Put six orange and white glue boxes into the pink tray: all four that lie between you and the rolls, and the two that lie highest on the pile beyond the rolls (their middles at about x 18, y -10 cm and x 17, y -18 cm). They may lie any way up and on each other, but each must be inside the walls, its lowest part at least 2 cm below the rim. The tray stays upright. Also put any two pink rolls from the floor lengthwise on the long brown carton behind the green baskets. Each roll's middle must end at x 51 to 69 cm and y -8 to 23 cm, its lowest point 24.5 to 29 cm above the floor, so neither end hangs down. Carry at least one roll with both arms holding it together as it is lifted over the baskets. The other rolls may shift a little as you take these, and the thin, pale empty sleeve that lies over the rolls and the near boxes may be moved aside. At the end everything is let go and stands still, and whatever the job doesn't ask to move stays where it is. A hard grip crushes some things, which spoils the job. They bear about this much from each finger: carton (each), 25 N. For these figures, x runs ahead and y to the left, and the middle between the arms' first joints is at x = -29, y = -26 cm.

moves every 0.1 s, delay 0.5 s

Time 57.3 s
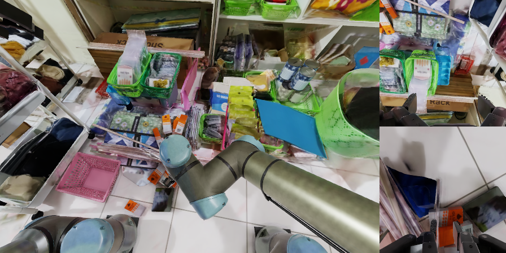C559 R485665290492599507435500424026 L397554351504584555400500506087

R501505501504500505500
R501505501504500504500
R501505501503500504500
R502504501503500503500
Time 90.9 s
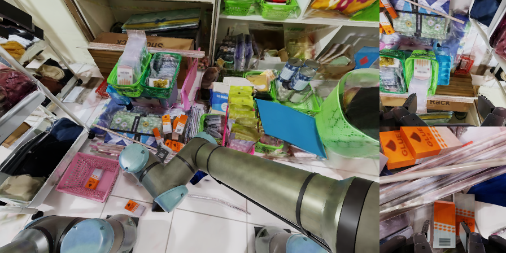C559 R469676294510599511584498446045 L397554351504584555400500506087

R502507501
R501506500
R501504500
R501502500
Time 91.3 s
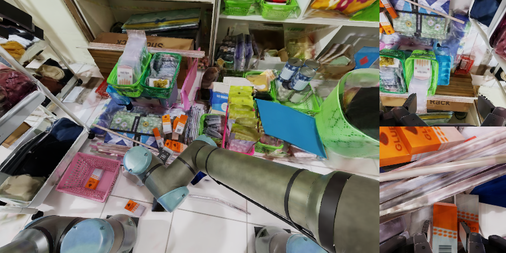C559 R470682295510599511584498446045 L397554351504584555400500506087

R501502500500500500490
R501501500500500500490
R501501499500500500490
hold
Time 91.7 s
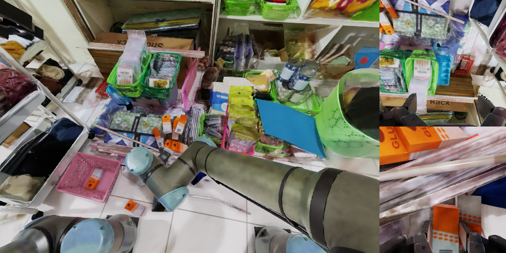C559 R470684295510599511584498446045 L397554351504584555400500506087

hold
hold
hold
hold
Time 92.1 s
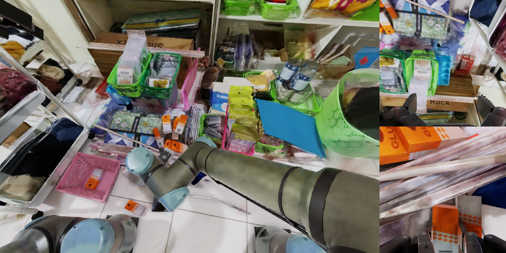C559 R470684295510599512584498446036 L397554351504584555400500506087

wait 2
R499495500
R499489499
R498485498
R496484496
R495484496
R495484497
R495483499
R494483500
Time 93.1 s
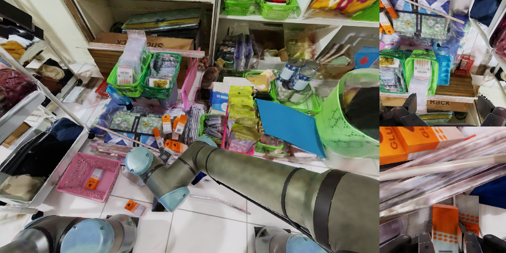C559 R471683294510599511584497446035 L397554351504584555400500506087

R494482500
R494483500
R494483500
R494483500
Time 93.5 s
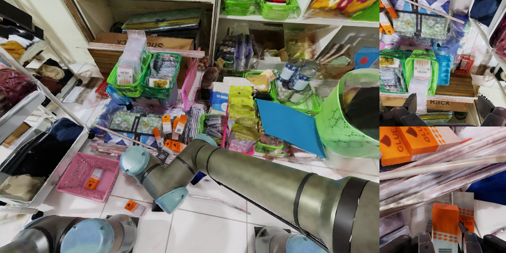C559 R470678293510599511584497446035 L397554351504584555400500506087

R494482499
R495485500
R497491500
R498497501
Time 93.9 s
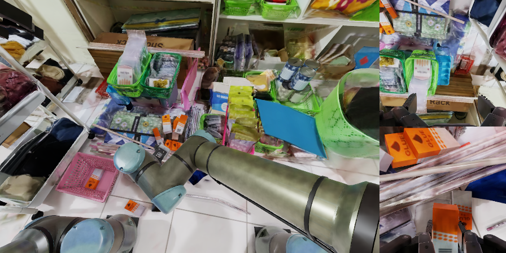C559 R468672293510599511584497446035 L397554351504584555400500506087

R499499500
hold
hold
R498499501
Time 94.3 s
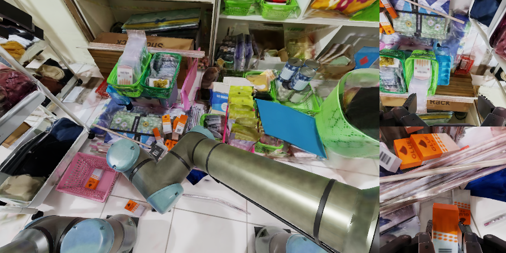C559 R467666292510599511584497446035 L397554351504584555400500506087

hold
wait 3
R495499501500499500500
R481497504498497501500
R460493507496494502500
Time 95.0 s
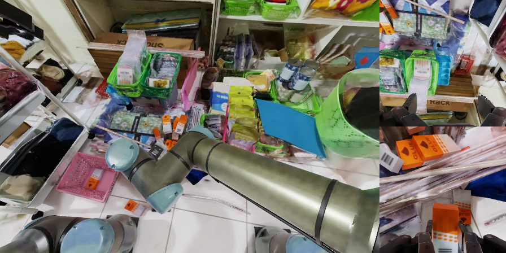C559 R466665293510599511584498446035 L397554351504584555400500506087

R440491509494491503500
R426490508493489504500
R417491506491487504500
R412492502490486505500
R412494498491486505500
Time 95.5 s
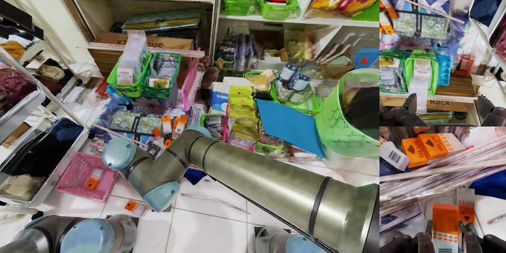C559 R462665293509599510585498448035 L397554351504584555400500506087

R417497493491487505500
R426499490492488504500
R438501489493489504500
R453502490495491503500
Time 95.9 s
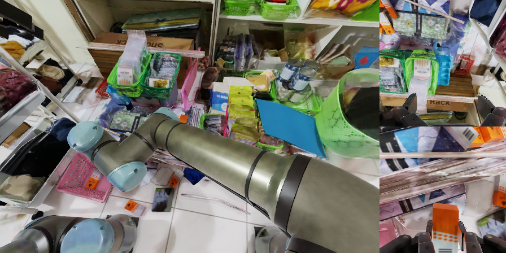C559 R435661296503600502592498461035 L397554351504584555400500506087

R471502493497494502500
R488501496498498501500
R498501499
hold
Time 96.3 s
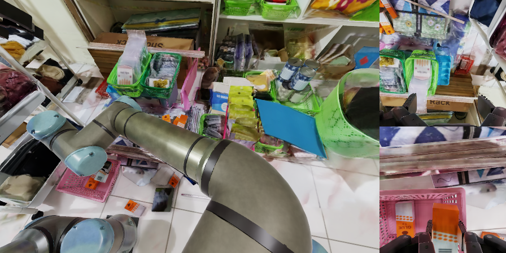C559 R406660294497600491597500476035 L397554351504584555400500506087

hold
hold
hold
hold
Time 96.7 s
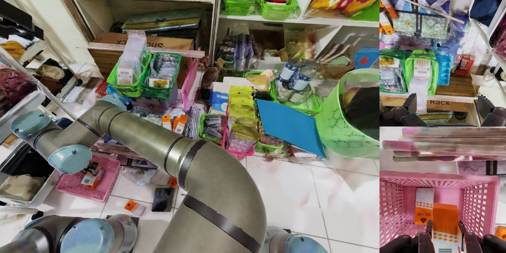C559 R395660291496599487598502482035 L397554351504584555400500506087

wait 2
R500505500
R500511499
R499516499
R499518499
R499518499
R500518499500501500500
R499518499
R499513499
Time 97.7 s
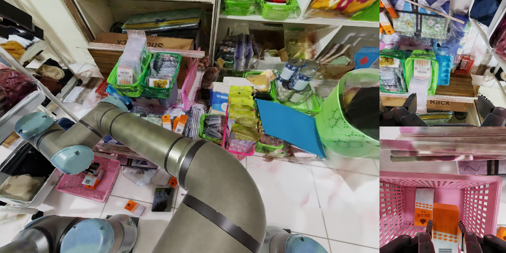C559 R396662291495599486598502482035 L397554351504584555400500506087

R499513499
R500514498
R500518498
R500518499
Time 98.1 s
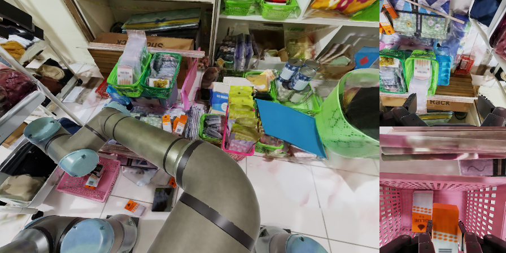C559 R395668291495599487598502482035 L397554351504584555400500506087

R499518499
R500518499
R500518499
R500512498
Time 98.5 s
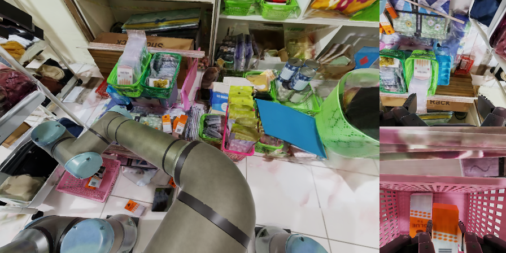C559 R395673291495599487598502481035 L397554351504584555400500506087

R499509499
R500507499
R500506499500500500510
R500503499500500500510
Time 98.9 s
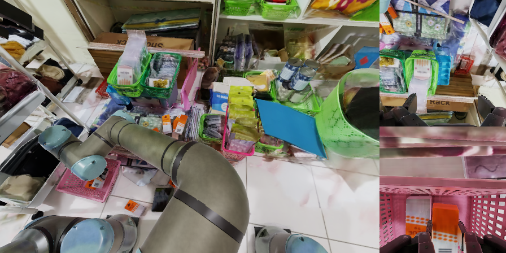C559 R395678291495599487598502481035 L397554351504584555400500506087

R499501499500500500510
hold
hold
hold
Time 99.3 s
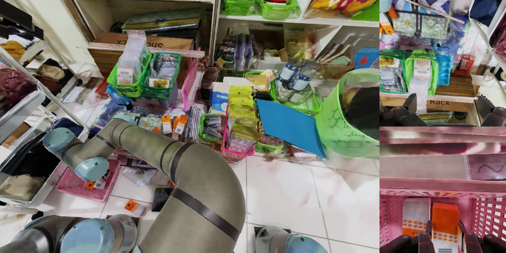C559 R395682291495599487598502481035 L397554351504584555400500506087

hold
hold
hold
hold
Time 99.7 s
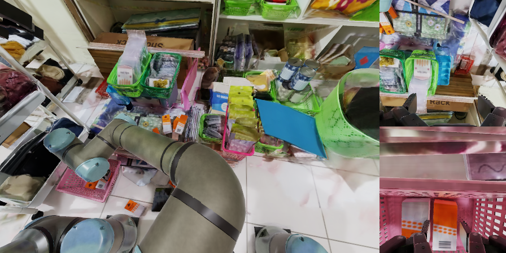C559 R395683291495599487598502481045 L397554351504584555400500506087

R500494500
R501488500
R501483500
R500481500
R500481500
R500484500
R500485500
R500485500
R501482500
R501481500
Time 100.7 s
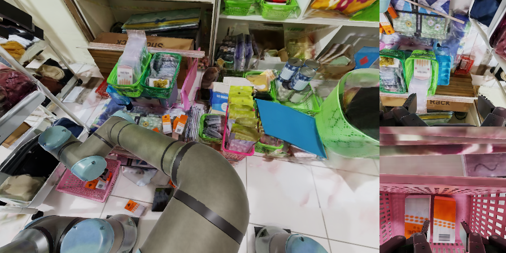C559 R396678291495599486598502481045 L397554351504584555400500506087

R501481500
R501481501
R502481501
R502480501
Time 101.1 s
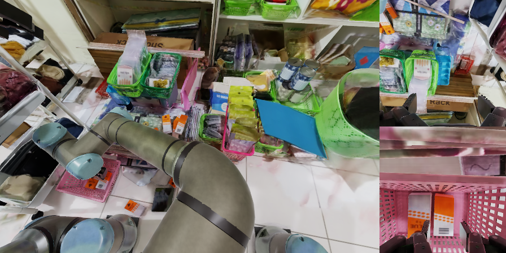C559 R396673291495599486598502481045 L397554351504584555400500506087

R502481501
R501485501
R501486501
R502484501
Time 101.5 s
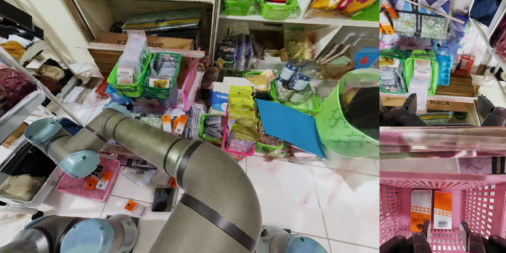C559 R396667290495599486598502481045 L397554351504584555400500506087

R502481501
R502481501
R501481501
R502484501
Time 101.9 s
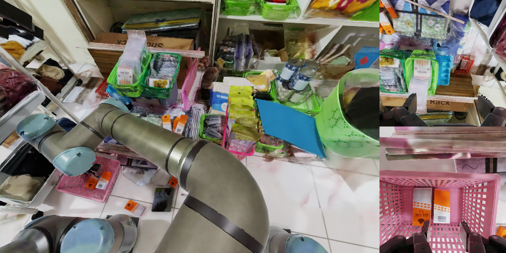C559 R396662290495599486598502481045 L397554351504584555400500506087

R501490501
R501495501
R500497501
R501498501
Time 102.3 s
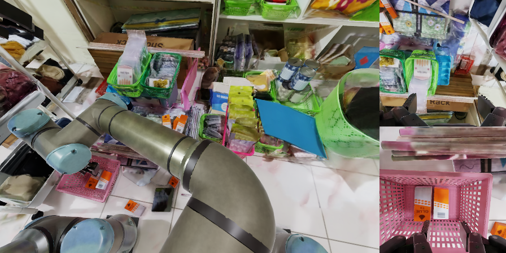C559 R397656290495599486598502481045 L397554351504584555400500506087

R501498501
hold
hold
hold
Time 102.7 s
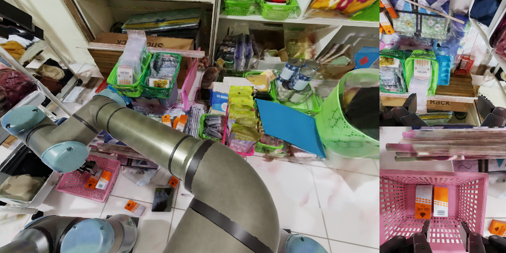C559 R397653290495599487598502481045 L397554351504584555400500506087

hold
R502501501
R508503503501502499500
R518506506502503499500
R530509508504505499500
R540512509505506499500
R549515508505508498500
R556517507505509498500
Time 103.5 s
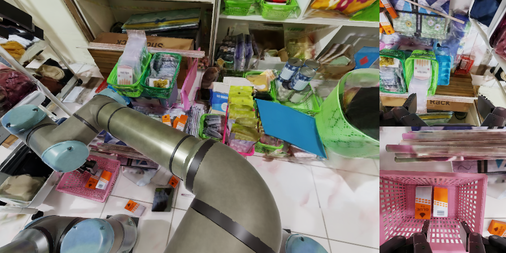C559 R398653291495599487598502481045 L397554351504584555400500506087

R563520504506509498500
R568521501507509498500
R572522497507509497500
R574522494507510497500
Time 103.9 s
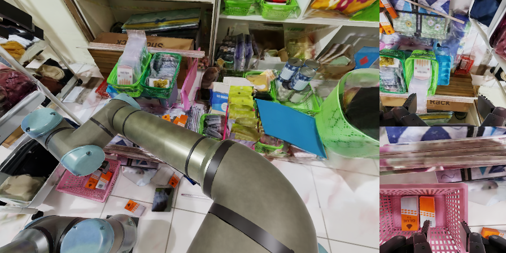C559 R407656293495599491597502476045 L397554351504584555400500506087

R573523490507510497500
R570522488506510498500
R565520486506508498500
R558518486505507499500
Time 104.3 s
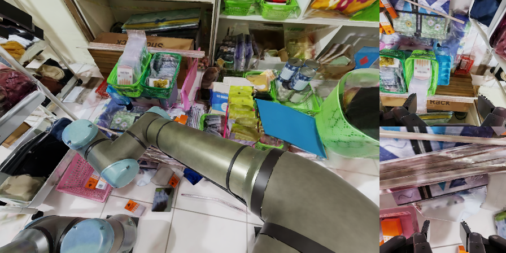C559 R432664295498600500594502465045 L397554351504584555400500506087

R548515486504506499500
R536511489503505499500
R522507493502503499500
R510503497
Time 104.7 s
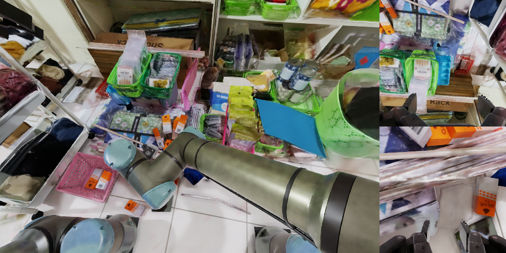C559 R458672291502600508589502454045 L397554351504584555400500506087

R503501499
hold
hold
hold
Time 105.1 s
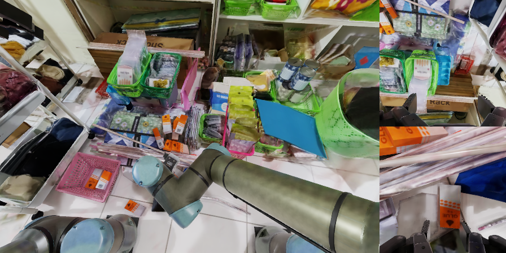C559 R475677286504599513585504448045 L397554351504584555400500506087

hold
R500506501
R501511501
R501516502
R502516501500499500500
R501515502
R501514501
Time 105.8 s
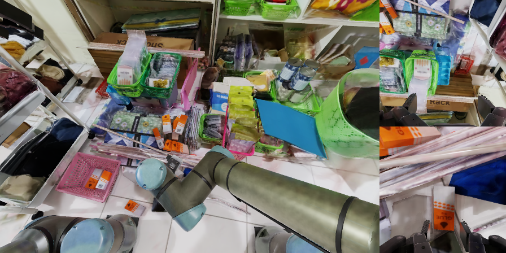C559 R476678286504599513585504447045 L397554351504584555400500506087

R500510501
R500508500
R500506501
R501506501
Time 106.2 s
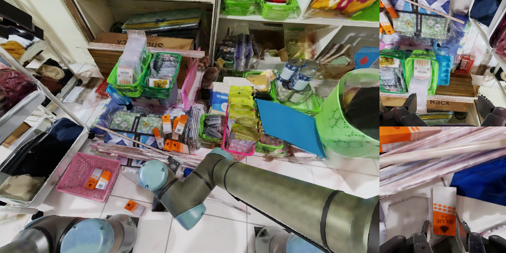C559 R477682287504599514585504448045 L397554351504584555400500506087

R501504500
R500502499
R500501499500500500489
R500501499500500500489
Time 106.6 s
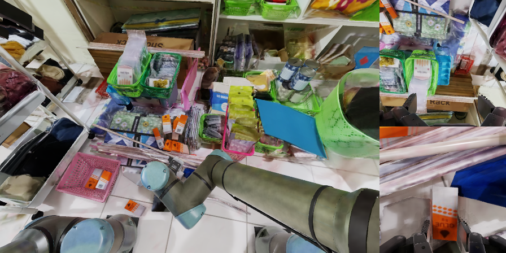C559 R477686287504599514585504448045 L397554351504584555400500506087

R500501499500500500489
R499500500
hold
hold
